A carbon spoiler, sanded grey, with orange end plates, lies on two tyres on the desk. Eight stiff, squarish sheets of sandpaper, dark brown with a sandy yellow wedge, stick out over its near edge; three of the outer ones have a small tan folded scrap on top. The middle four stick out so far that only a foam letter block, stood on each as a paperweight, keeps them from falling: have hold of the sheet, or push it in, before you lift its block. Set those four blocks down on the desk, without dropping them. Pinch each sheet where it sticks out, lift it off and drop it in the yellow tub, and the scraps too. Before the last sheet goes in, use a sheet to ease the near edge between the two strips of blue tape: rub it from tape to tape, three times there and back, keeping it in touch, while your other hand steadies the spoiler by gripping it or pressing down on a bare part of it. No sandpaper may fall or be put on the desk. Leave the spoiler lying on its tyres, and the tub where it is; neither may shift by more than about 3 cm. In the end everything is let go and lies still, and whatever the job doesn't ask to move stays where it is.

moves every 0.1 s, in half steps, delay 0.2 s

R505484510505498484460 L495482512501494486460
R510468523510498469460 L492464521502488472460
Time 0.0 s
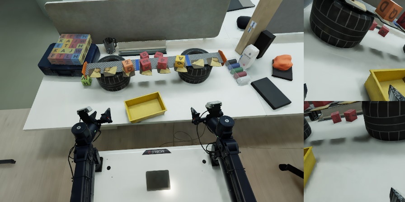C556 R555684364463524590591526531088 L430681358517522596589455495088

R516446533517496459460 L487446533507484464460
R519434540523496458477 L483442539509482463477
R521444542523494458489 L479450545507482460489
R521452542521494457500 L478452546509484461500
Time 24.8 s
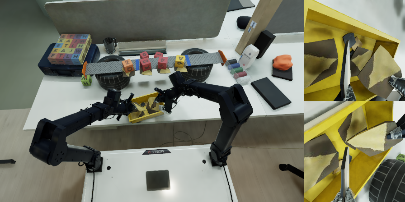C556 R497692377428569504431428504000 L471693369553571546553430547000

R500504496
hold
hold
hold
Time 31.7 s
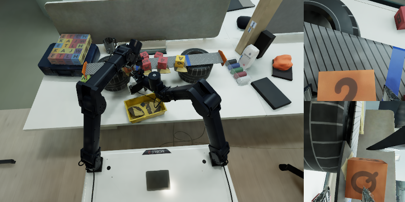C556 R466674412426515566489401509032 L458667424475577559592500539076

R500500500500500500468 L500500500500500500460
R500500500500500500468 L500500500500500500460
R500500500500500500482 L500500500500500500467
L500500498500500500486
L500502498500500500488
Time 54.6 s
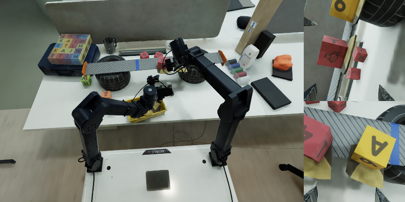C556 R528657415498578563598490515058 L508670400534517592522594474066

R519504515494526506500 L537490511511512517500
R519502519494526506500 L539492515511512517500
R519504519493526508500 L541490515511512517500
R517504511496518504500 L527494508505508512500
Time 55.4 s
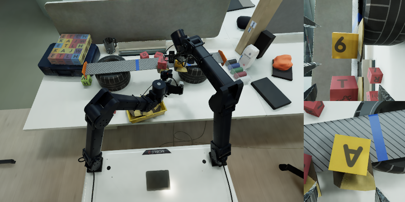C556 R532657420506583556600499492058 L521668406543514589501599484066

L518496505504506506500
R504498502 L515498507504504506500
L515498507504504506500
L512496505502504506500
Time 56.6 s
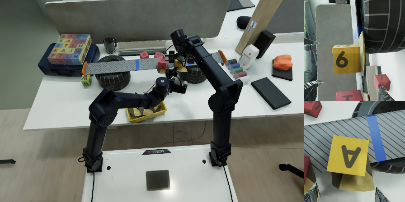C556 R533657421507582556600498491058 L526667408547514587493599488066

R502522530500500500511 L514526523500500498479
R504526532 L514518525
R502526532 L514504527
R499524534 L514500527
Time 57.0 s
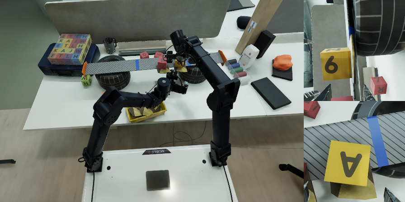C556 R533661425508583555599497490076 L528672411547515587492599488033

R498516524 L509498517
R498514520 L507502513
R498512520 L509500515
R496516520 L509500515
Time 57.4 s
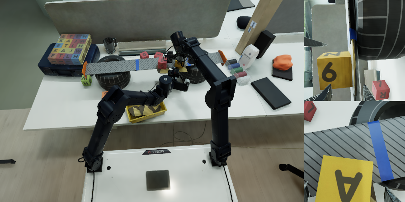C556 R534665429508583556599497490076 L530672415547513587494599489033

R499512516 L505502512
R497504512 L505502510
R497498508 L507502513
R496498504 L507500515
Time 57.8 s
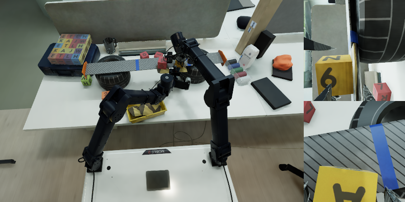C556 R534668431508583555599497490076 L531672418547513587494599488033

R498498502 L507502515
R498498502 L503502510
L502502504
hold
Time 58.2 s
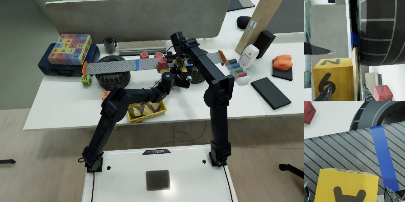C556 R534668432508583556599497490076 L533672421547513587494599488033

hold
hold
hold
hold
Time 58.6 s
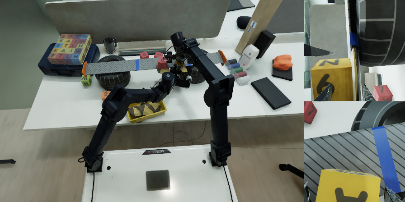C556 R534668432507583556600498491076 L533672421547513587493599488033

R500498500502500500460 L500500500500500500467
R500498500502500500460 L500500500500500500467
R500496502500500500468 L500500500500500500481
R500498500500500500486
R500502500500500500487
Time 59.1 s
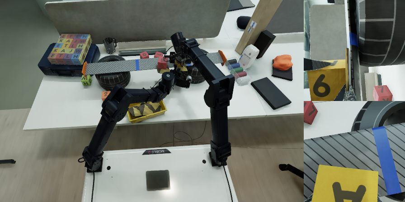C556 R533668432507582557600498491044 L533672421547513587494599488000

R500506500498500500487
hold
hold
R500504498
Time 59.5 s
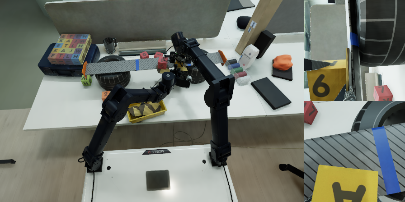C556 R533668432507582557600498491044 L533672421547513587494599488000

R500498498
R500490496
R507472492 L500498498
R511460489500498500490 L500496498
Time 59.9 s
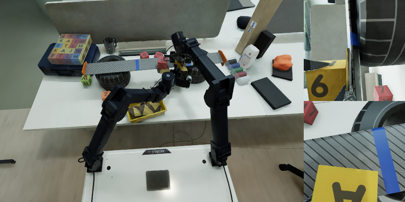C556 R534667432507582556600498491044 L533672421547513587494599488000

R523454484502496500490 L501490488498500502500
R534452477502494500490 L500484478
R542458471504492500490 L495480460494500504500
R547476465502490500490 L492474449492500503500
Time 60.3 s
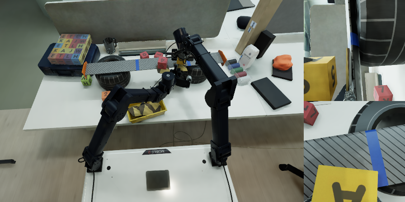C556 R537659430505582557600499493044 L533672419547515587492599487000

R543502465504490500490 L482476442490500505500
R539516465506490500490 L476482440487500507500
R530530468508490501490 L466492441485500507500
R524538474508490501490 L462498443485500507500
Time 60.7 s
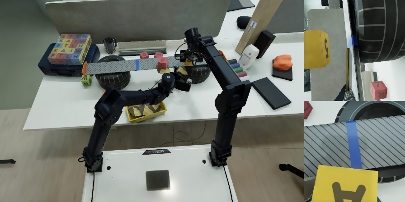C556 R546659423503582557600498497044 L531669410548521585489598482000

R520546477508490503490 L456502448485500507500
R515548481508490503490 L454504450485500507500
R509550483510490503490 L452506450485500507500
R507552486510490501490 L452508450485502507500
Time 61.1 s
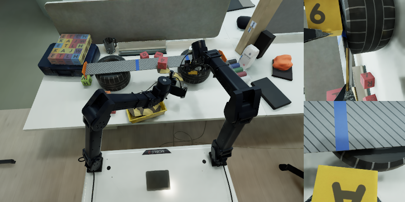C556 R551669416500582558600499502044 L524669400547532582483595473000

R503554488508490501490 L449512452485502509500
R503554492508490503490 L449514454485502509500
R498558494508490503490 L445518456485502509500
R498558496510490503490 L445520458485502507500
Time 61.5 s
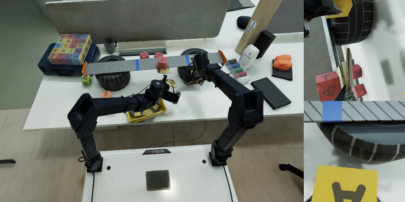C556 R554683411496580559600499509044 L513672389545544578477590463000

R494556498510490501490 L445522460485502507500
R494554500508490501490 L447522462485502509500
R492552503508492501490 L447524464485502509500
R494552504506494502490 L445528464485502509500
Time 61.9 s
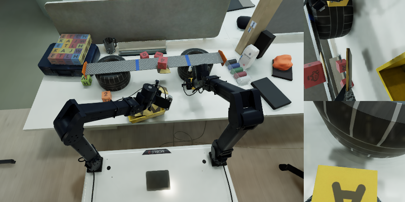C556 R554695409492579561599499514044 L503676382544553573472585455000

R494544506504496502490 L446532466483502509500
R496538506 L448532468485502509500
R496522506 L469520480490502505500
R498508504 L475522484492502505500
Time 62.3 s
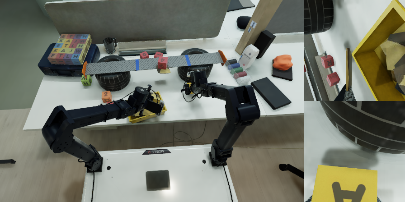C556 R553705409491578562599499516044 L492681375541562567467579448000

R498498504 L475526486492502505500
L473528484492504505500
L483516489496502504500
L488514493496502504500
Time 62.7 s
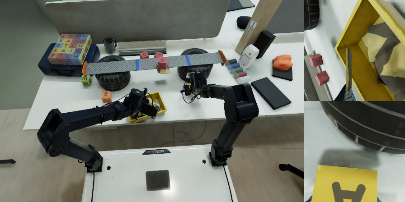C556 R553706409490578562599499517044 L487685373540567563465575443000

L490516495
L490520495496502504500
L492516495496502504500
L494514498
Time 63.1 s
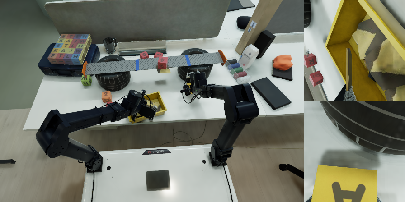C556 R553705409490577563599499517044 L485688372539569561464572442000

L492518495496504504500
L492518497496504504500
L496512498
L498508496
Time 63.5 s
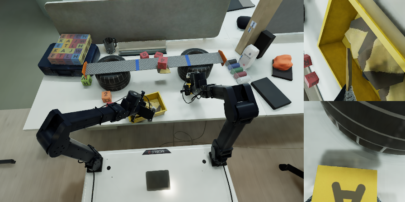C556 R553705409490577563599499517044 L484690372539571559462571440000

L500504498
hold
hold
R500500500500500500534 L500502498500500500532
R500500500500500500534 L500500498500500500532
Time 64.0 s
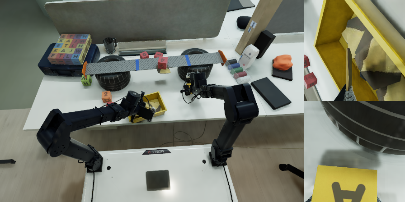C556 R553705409490577563599499517044 L484691371538571559462570440000

R500496498500500500524 L498492500500500500523
R500490496500500500506 L498484500500500500505
R501474490 L498468498502500498500
R501460486 L500456500504500498500
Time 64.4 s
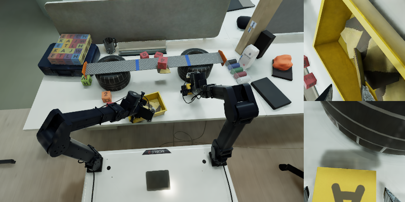C556 R553705409490577563599499517076 L484691371538571559461570440031

R495446488 L505452510510498495500
R489438489 L509450519515498493500
R476438494500504500500 L516454531519496489500
R470442498498506500500 L523452544525496486500
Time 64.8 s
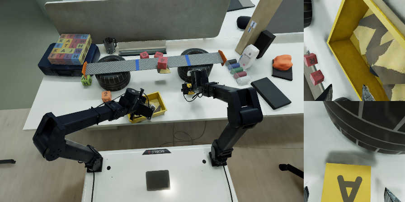C556 R552698407489577563598499517076 L484684372540568561463573442031

R464448499498508500500 L526458552527496484500
R464448501498508500500 L528462554527496484500
R460448503498508498500 L530462558529494484500
R460450505498508498500 L531460563531494484500
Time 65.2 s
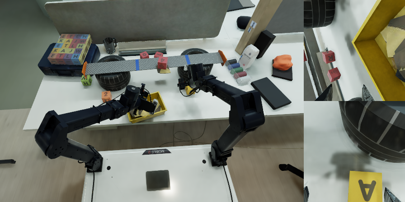C556 R545686408490577563599499516076 L489677380545554571471584454031

R460456503496508498500 L531460563531494482500
R460458503496508500500 L529460562531494482500
R458456505496508500500 L529462560529494482500
R456456505496508498500 L529464560529494482500
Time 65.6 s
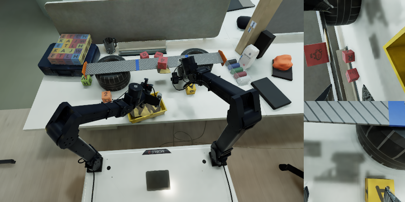C556 R535676410492577563599499514076 L495673391547537580481593468031

R455456507498508498500 L529468560529496482500
R456458505498508498500 L528472558529496482500
R455458507498510498500 L515476537521496488500
R455460507498510498500 L505480514511498493500
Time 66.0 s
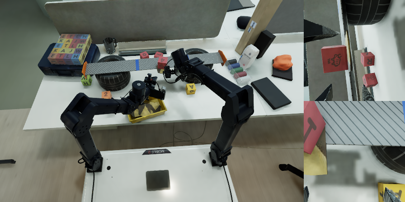C556 R526669412493577563599499512076 L500670401548521585489598482031

R478476502498508498500 L502482504506498496500
R482482505498506498500 L500488502
R479478508498506498500 L500490502
R475476508498506498500 L500492502
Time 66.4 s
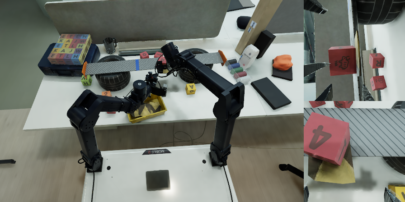C556 R518662414496578563600499509076 L501669404548514587493599487031

R486486501 L500494502
R492492501 L500496500
R492492505
R489490507
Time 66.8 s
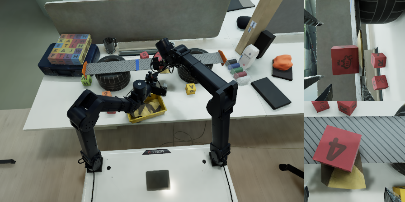C556 R513659416496578562600499508076 L501668404547513587493599488031

R492490505
R494492504500506498500
R494492504500506498500
R492492503
